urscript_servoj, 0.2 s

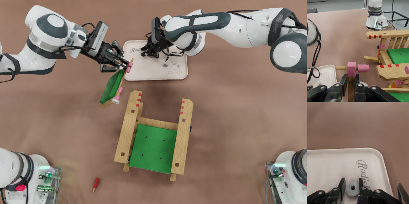R joints 13 64 36 -83 36 161 -97, 559 70 21, -2 74 -67, 100 1 -1, 25. L joints -13 1 -17 -137 -75 123 131, 359 122 237, -25 -80 -55, -95 30 -1, 14. Camera -82 7 1034, 35 2 -94, -1 -100 -2
servoj([0.2328, 1.1110, 0.6296, -1.4431, 0.6247, 2.8096, -1.6936]) # right
rq_move(181) # right
servoj([-0.2248, 0.0127, -0.2956, -2.3916, -1.3020, 2.1490, 2.2906]) # left
rq_move(212) # left

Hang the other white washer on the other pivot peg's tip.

servoj([0.2288, 1.0744, 0.6288, -1.4656, 0.6308, 2.8020, -1.6766]) # right
rq_move(255) # right
rq_move(255) # left
